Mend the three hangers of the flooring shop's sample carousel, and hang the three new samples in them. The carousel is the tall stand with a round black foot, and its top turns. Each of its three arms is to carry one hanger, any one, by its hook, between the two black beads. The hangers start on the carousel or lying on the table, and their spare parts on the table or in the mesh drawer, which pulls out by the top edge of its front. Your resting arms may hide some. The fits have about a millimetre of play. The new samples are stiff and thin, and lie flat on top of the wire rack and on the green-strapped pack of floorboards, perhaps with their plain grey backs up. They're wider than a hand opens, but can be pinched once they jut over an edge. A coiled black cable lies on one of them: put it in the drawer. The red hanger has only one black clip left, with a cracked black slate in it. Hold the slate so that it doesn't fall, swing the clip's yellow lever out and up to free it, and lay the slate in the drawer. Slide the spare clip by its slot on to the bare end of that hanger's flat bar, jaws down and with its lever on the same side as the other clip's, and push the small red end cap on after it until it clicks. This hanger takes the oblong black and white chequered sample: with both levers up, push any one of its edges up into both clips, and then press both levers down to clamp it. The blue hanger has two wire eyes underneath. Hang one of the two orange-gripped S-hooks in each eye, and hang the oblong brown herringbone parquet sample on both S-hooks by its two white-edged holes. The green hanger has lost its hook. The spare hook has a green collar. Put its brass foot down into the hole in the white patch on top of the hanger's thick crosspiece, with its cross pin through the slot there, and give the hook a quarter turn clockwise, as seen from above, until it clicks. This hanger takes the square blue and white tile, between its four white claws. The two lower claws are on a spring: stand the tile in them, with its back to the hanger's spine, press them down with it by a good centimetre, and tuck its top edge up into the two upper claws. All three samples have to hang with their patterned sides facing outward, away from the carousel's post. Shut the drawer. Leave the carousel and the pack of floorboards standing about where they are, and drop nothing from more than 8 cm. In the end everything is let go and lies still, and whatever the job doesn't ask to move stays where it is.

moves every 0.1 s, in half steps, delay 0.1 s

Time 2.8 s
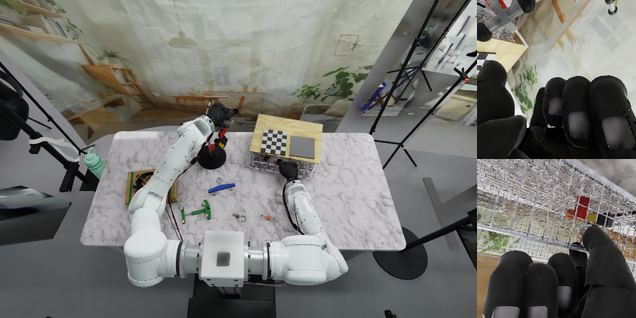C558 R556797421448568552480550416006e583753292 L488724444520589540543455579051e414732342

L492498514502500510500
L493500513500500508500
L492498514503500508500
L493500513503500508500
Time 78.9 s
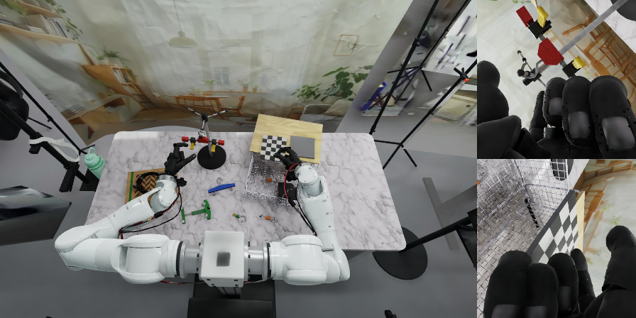C558 R547760414415495553462437433036e583753289 L448740406584513553446510584058e370716299

R492504471481520529494
R492504473483520527500
R492504476483520527500
R492508479481522526500
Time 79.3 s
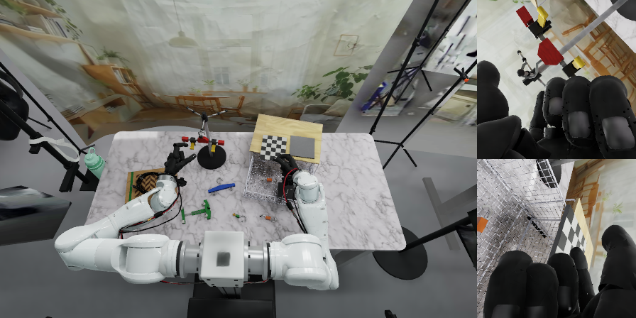C558 R546762408426488566467421448030e574758284 L448740406584513553446510584058e370716299

R491508483481522526500
R493510488481522526500
R494510492480524525500
R493510496481526523500
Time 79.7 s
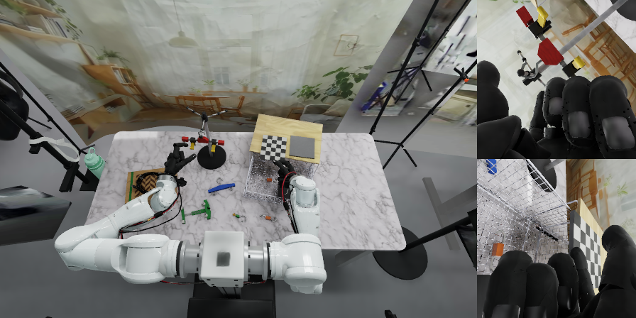C558 R545764406441484579477410464030e565761282 L448740406584513553446510584058e370716299

R493520496478524518500
R487524499475522518500e510498512
R489518506478522518500
R489514515479524516500
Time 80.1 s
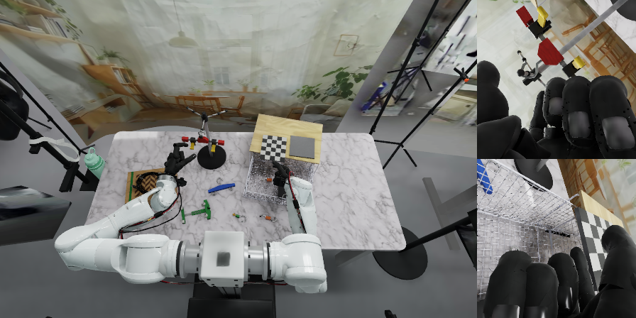C558 R544768406458491590485402484030e565761284 L448740406584513553446510584058e370716299

R485516519478524518500
R482514522476522516500e446508546
R484514523475522518500e445504550
R487510523478522515500
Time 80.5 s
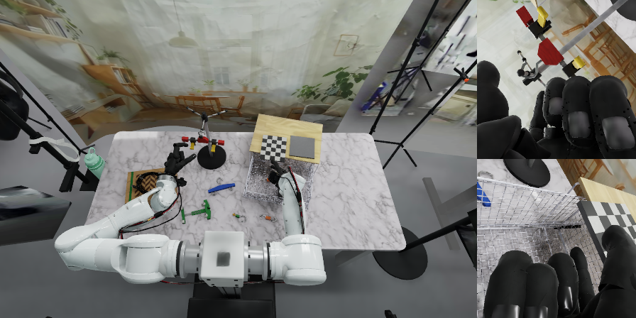C558 R541772409475505597496400504030e555762291 L448740406584513553446510584058e370716299

R488506522481518512500
R491504519485514510500e497494538
R496500513492508506500e533494523
R500506508492506500500
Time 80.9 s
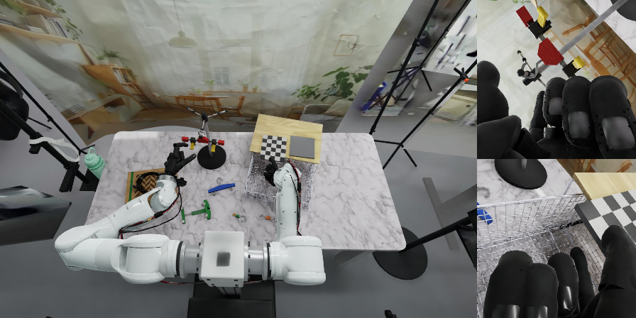C558 R539774413485514598505401515030e553761299 L448740406584513553446510584058e370716299

R496506510489508503500
R492506512486508506500e642460542
R506510511484508499500e636448548
R503506508491504497500
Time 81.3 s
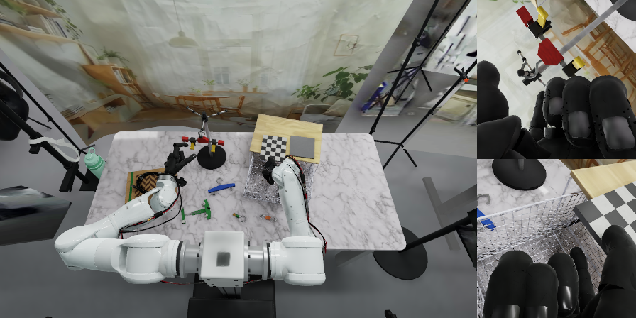C558 R538776414491524597511404525030e568757305 L448740406584513553446510584058e370716299

R500500506
Re513494504
Re511494502
hold
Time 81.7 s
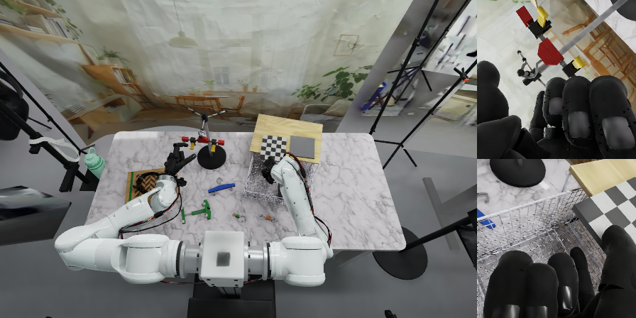C558 R538776415491524597510404525030e574754308 L448740406584513553446510584058e370716299

hold
hold
R500498514500500500495
R501498523500500500495
R498496526e522478526
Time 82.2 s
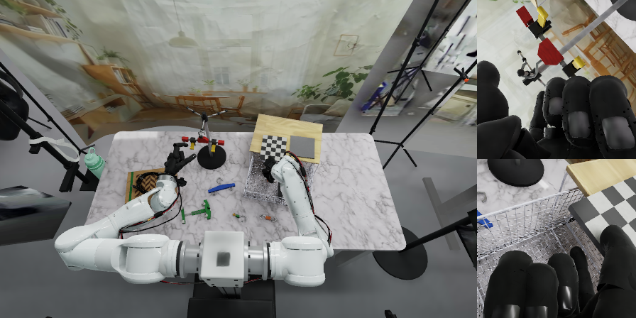C558 R538775417491524597510404525025e575753309 L448740406584513553446510584058e370716299

R498498517e533474523
R505500515
R500500514
R499500516
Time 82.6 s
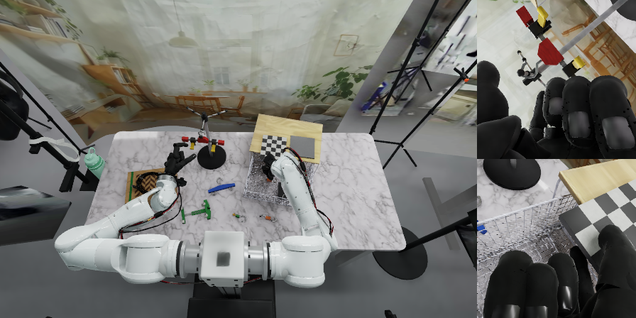C558 R538775421491524597510404525025e579749314 L448740406584513553446510584058e370716299

R496500516e523476519
R498500514e530472520
R506500508500500497475
R501500501500500500475
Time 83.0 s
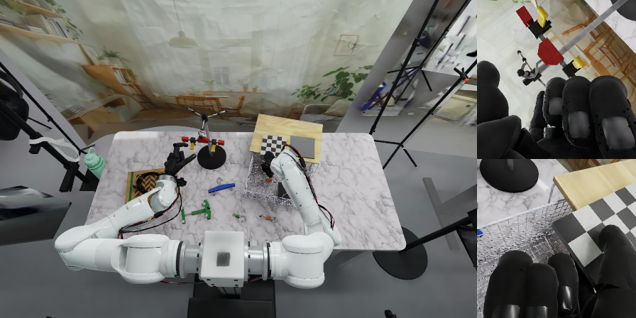C558 R538775423491524597510404525006e581747316 L448740406584513553446510584058e370716299

hold
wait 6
R501478493 L499498501
R502454486 L497496500
R495446487510494495496 L497496500
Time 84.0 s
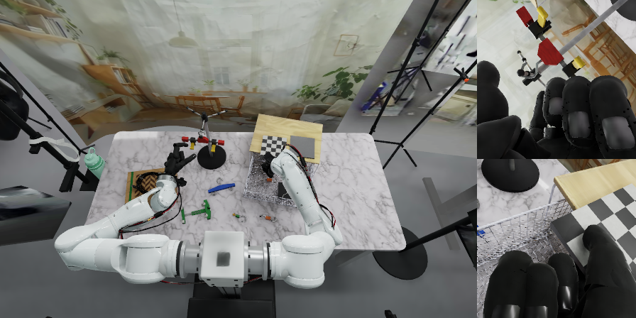C558 R538772421491526596510404527006e583745316 L448739406584513553446510583058e370716299

R487452491517490491496e542470499
R475470485521484487496e548468493
R474478484526482481496
R465482481528480482496
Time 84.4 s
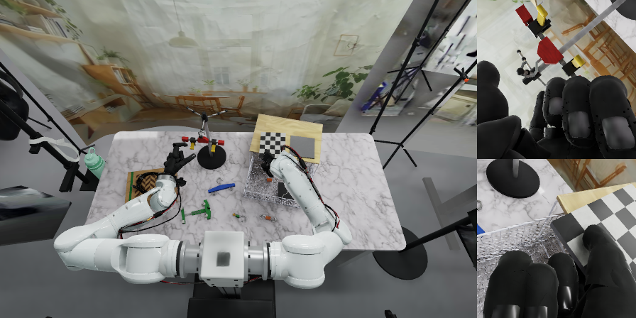C558 R535765419484512598499401512006e589742314 L448739406584513553446510584058e370716298

R461486477526480484496
R460486476525480482496
R457486473525478482496e518488489
R454482473525478482496e518488492
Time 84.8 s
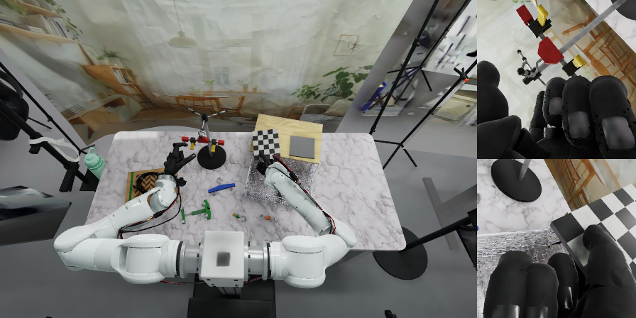C558 R527762415471496596486401492006e592741311 L448739406584513553446510584058e370716298

R455482475526480481496
R450480478525480482496
R448486476522478482496
R447486478523476481496
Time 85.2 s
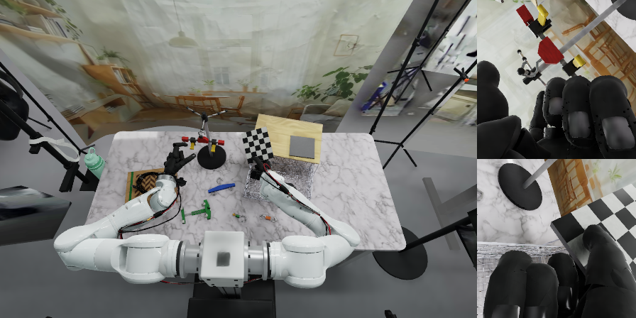C558 R518758410456485589475407472006e594740310 L448739406584513553446510584058e370716298

R448486479523478481496
R447490481522478479496
R446494482522476479496
R444498486520476478496
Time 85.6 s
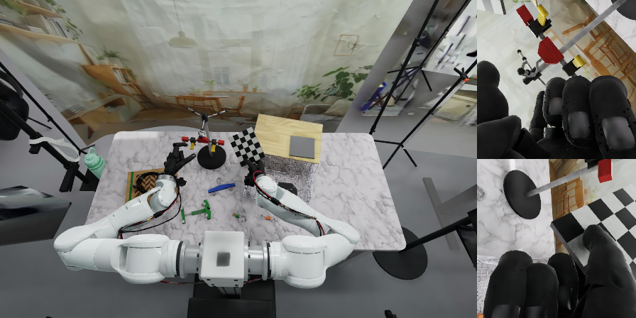C558 R508756407440478577468418452006e594739311 L448739406584513553446510584058e370716298

R447502489519478477496
R449506490519480477496
R450512492518480475496
R450518495519482474496
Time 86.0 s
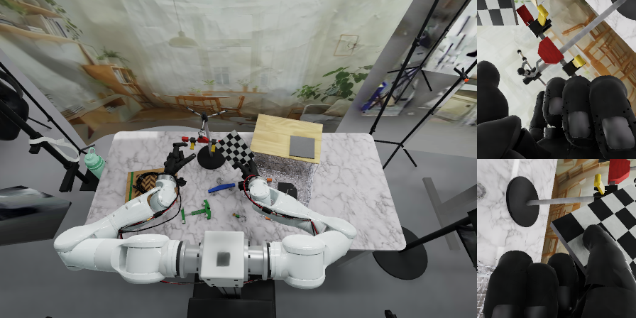C558 R499758404426480564463432437006e591739315 L448739406584513553446510584058e370716298

R452520499520482472496e477508519
R453526497517482473496
R455526499517484473496
R455528502520484472496
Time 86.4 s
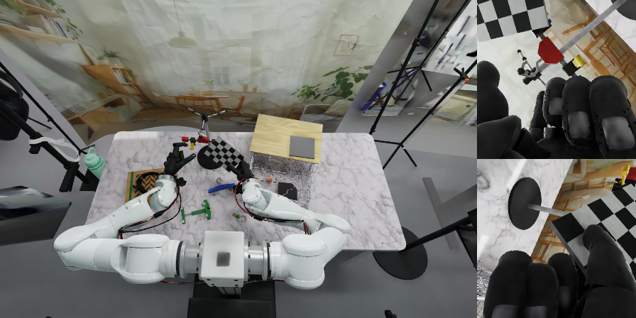C558 R490763404416488552460450423006e587740319 L448739406584513553446510584058e370716298

R455530504520484472496
R458534507517486473496
R458534507519486471496
R458538518519484471496
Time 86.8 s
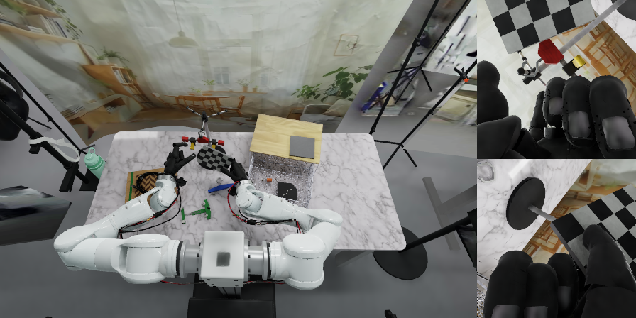C558 R481769404409499542460470413006e582740325 L448739406584513553446510584058e370716298

R460542528517484470496
R466540545516488471496
R466538553512492473496e449498534
R479524543508496483496e463500522
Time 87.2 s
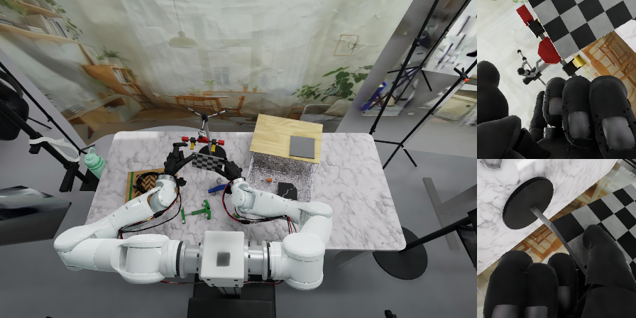C558 R474778411407514533465486407006e575739331 L448739406584513553446510584058e370716298

R487516543502498489496
R490514548502498489496
R490508548502500489496
R490506540503500491496
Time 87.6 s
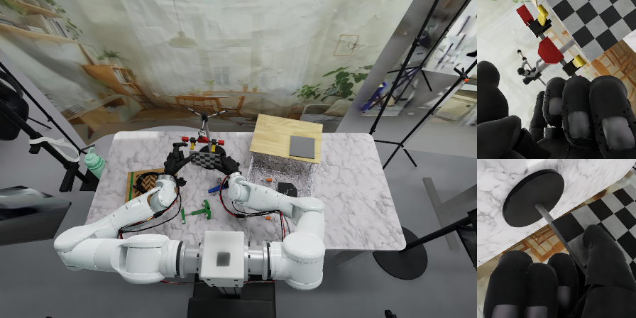C558 R472782420408521533465490407006e568738335 L448739406584513553446510584058e370716298

R491504530501500493496
R495500526
R498496523
R501494520
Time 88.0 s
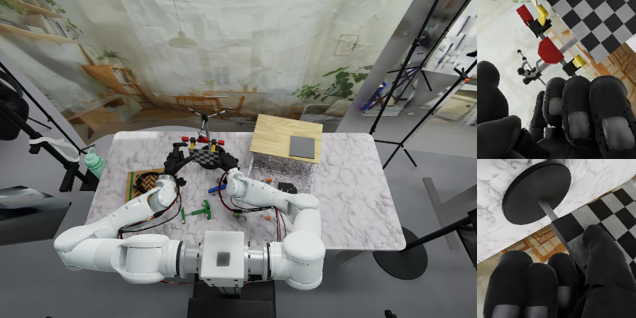C558 R472784424409524533464491407006e564737338 L448739406584513553446510584058e370716298

R499492518
R499492518
R498492520
R498492517
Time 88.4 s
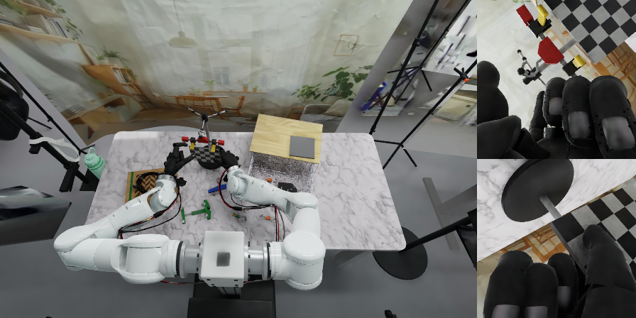C558 R472784427409525533464491407006e563736339 L448739406584513553446510584058e370716298

R496492510
R496492504
R496494502
R497494503
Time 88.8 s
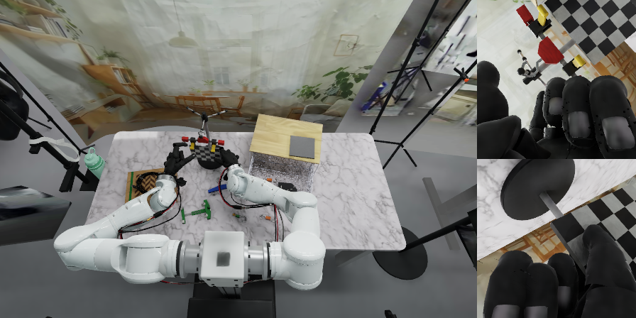C558 R472784428409524533464491407006e563736339 L448739406584513553446510584058e370716298

R497494503
R499496501
hold
hold
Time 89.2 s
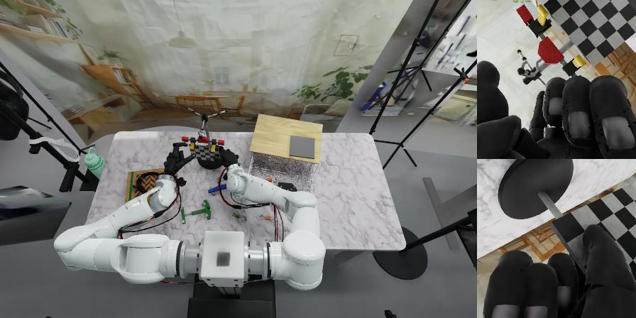C558 R472783429409524533464491407006e563736339 L448739406584513553446510584058e370716298

hold
R500498508501498501496
R500494514500496503496
R502488513
R503480506
R503478500
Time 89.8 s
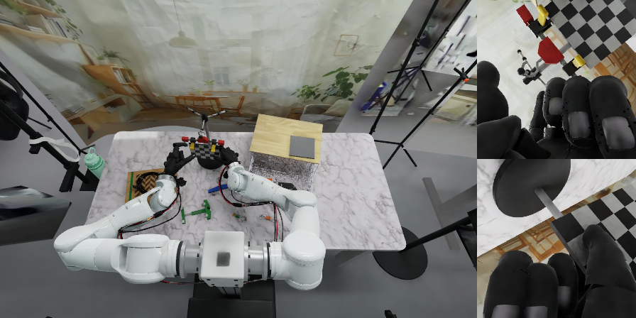C558 R471781430408523531466491406006e563735340 L448739406584513553446510584058e370716298

R503478500
R501478501
R501478501
R504486501
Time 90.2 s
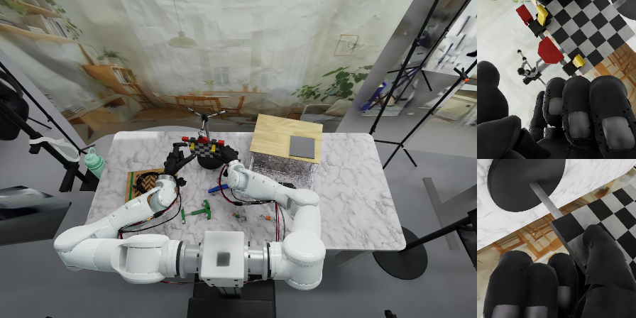C558 R471776430408523531466491406006e564734341 L448739406584513553446510584058e370716298

R503496500
hold
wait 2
L527514503
L553528505
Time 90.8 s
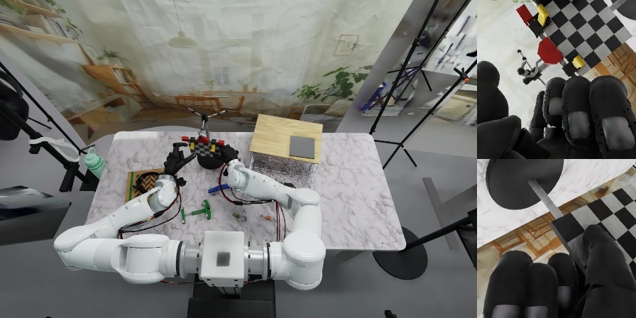C558 R472776430408523531466491406006e565733341 L449740406584514553446509584058e372719300

L564536505
L564534505
L565534506
L565534506
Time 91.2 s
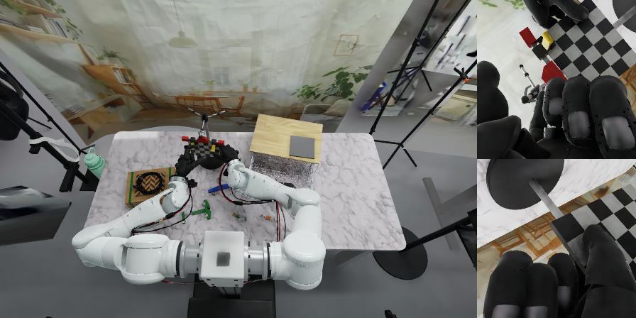C558 R472776430408523531466491406006e565733341 L462747407584513553446509584059e379730304

L565534506
L565536506
L564534505
L537534510
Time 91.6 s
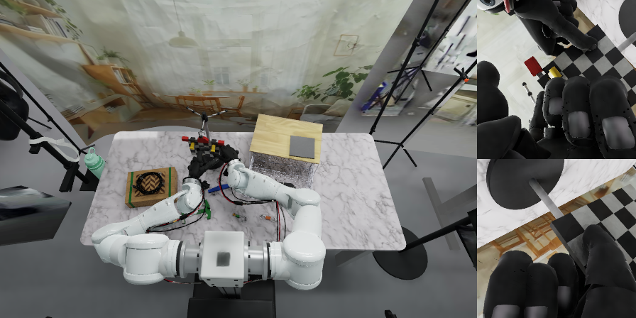C558 R472776430408523531466491406006e565733341 L474753408584513553446509584059e387739309

L513532515
L502534513
L503534506
L500538506
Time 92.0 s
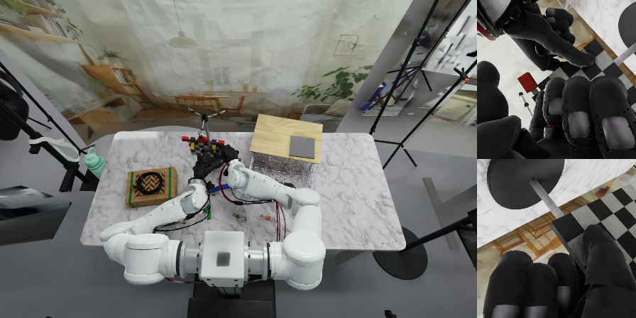C558 R472776430408523531466491406006e565733341 L476759410584513553446509584059e391742310

L500540508e514516494
L502534513e517516497
L502526515
L495502485
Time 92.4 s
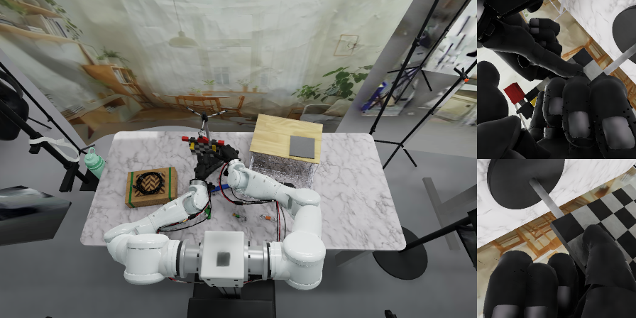C558 R472776430408523531466491406006e565733341 L476765413584513553446510584059e392744309

L488482451
L489486457
L468488487
L444480510
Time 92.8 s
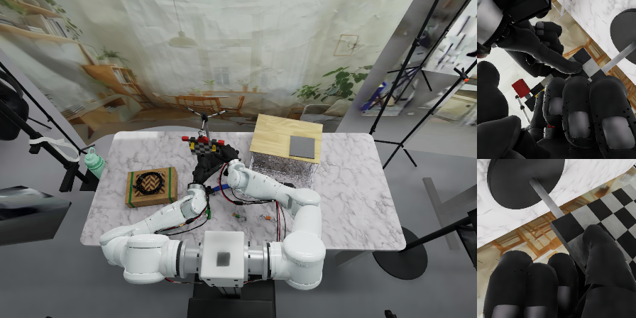C558 R472776431408523531466491406006e565733341 L473762407584513552446510584059e389741307

L447478513
L448478512
L441476513
L447480513
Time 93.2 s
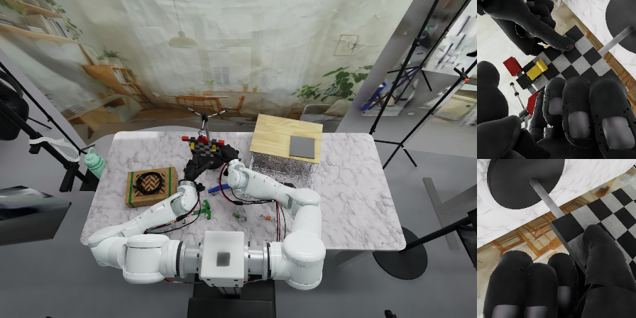C558 R472776430408523531466491406006e565733341 L462757409584513552446510584059e382735305

L448478512
L442476512
L447478513
L476504514
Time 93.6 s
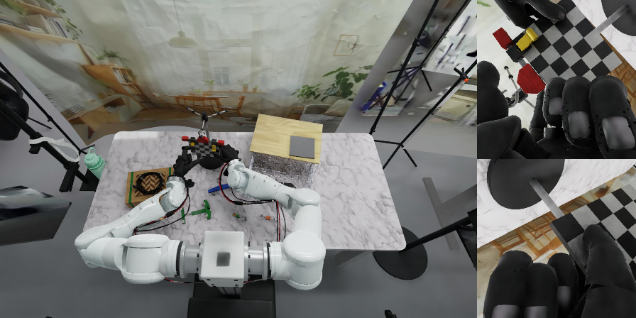C558 R472776430408523531466491406006e565733341 L451753412584513553446510584059e378730303

L496526516e513522498
L500538508e517526497
L497544500
L499546504
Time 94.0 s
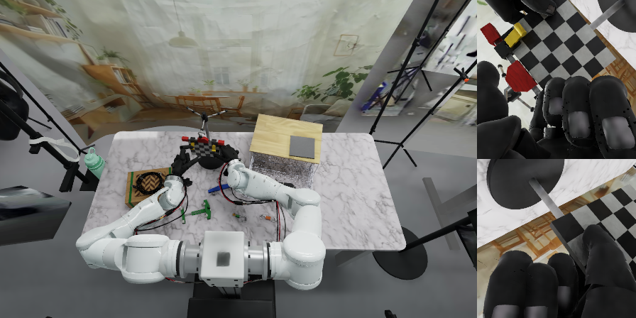C558 R472776430408523531466491406006e565733341 L451758414584512553446509584059e379732303

L500548508
L502534518
L504520525
L500498489
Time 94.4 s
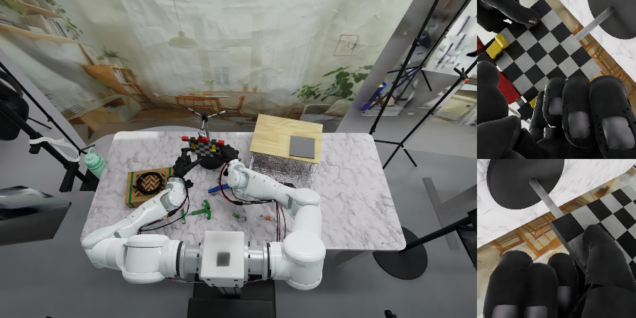C558 R472776430408523531466491406006e565733341 L451764417584513553446510584059e380734303

L497488448
L495492449
L495470470
L491442480
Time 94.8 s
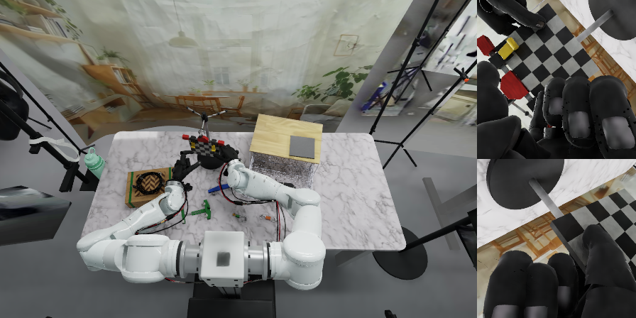C558 R472776430408523531466491406006e565733341 L450761409584513553446510584059e377730300

L491420483
L492420485
L494418486
L494418489
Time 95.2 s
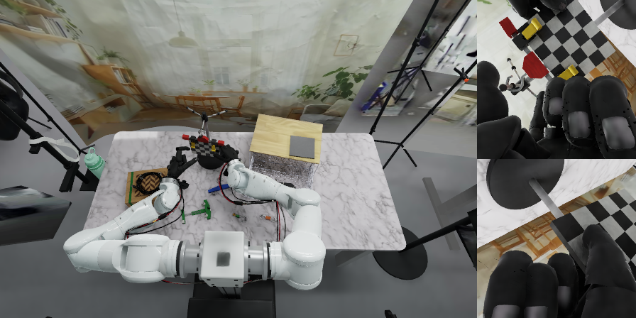C558 R472776430408523531466491406006e565733341 L448745406584513553446511583059e373722298

L496448493
L499480499
hold
hold
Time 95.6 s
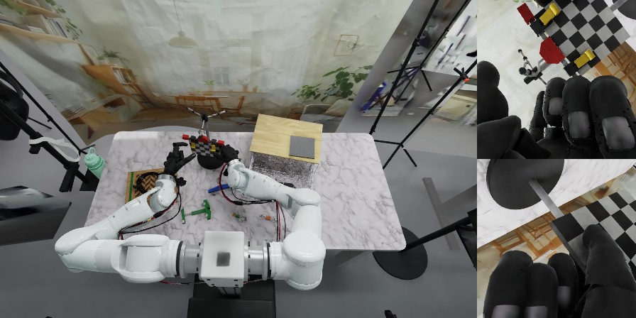C558 R472776430408523531466491406006e565733341 L448739406584513553446510584059e371719298

hold
L526516502499502501500
L553530505500506500500
L560534504499506499500
L557536507499504499500
L562536506500506500500
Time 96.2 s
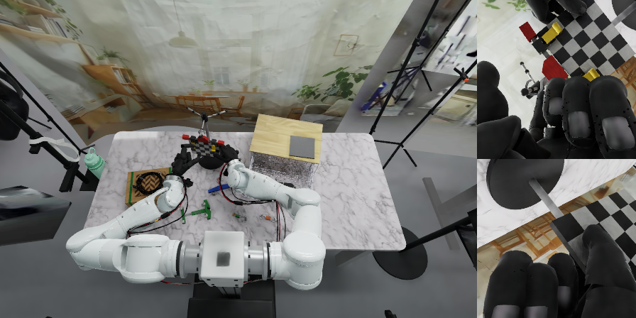C558 R472776430408523531466491406006e565733341 L458744407586514550449509585059e376727301

L560536506
L560534506499504499500
L562536506500506497500
L558536505
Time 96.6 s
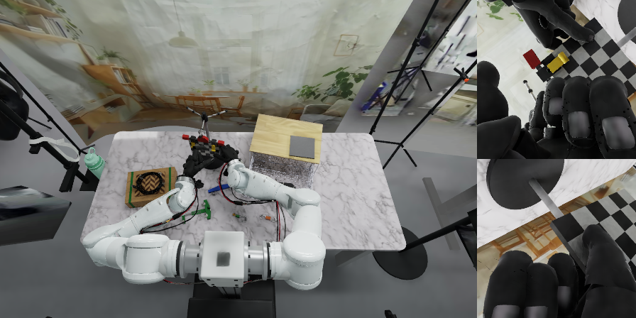C558 R472776430408523531466491406006e565733341 L470752408587514547452510587059e383736305

L534532510
L515530514
L503532511
L502534504
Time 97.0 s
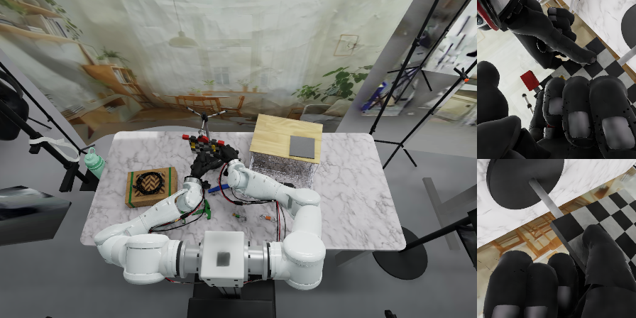C558 R472776430408523531466491406006e565733341 L474758410588513546453510588059e388740308

L502536504
L503536508
L505530513
L503522517
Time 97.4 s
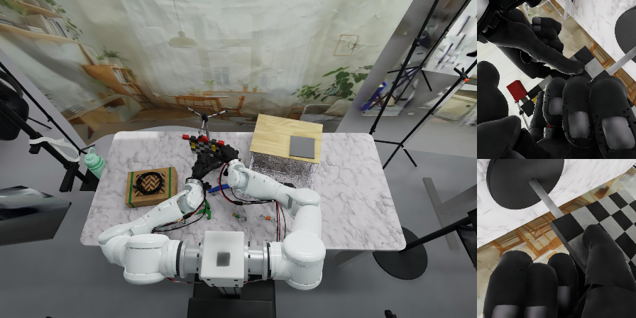C558 R472776430408523531466491406006e565733341 L475764412588513546453510587059e389742308

L495500485
L486484451e473490461
L487488455e476492464
L467486488
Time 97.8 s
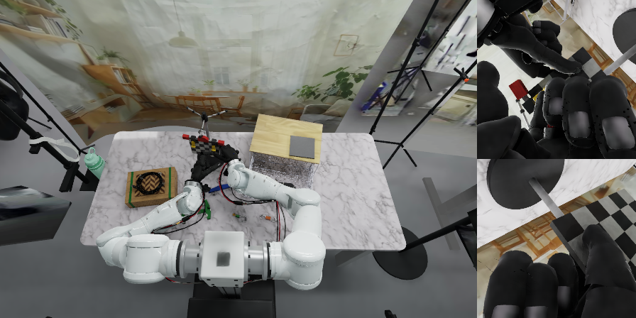C558 R472776431408523531466491406006e565733341 L473763407588513546453510588059e387740305

L444480513
L447478516
L450478516
L444474519
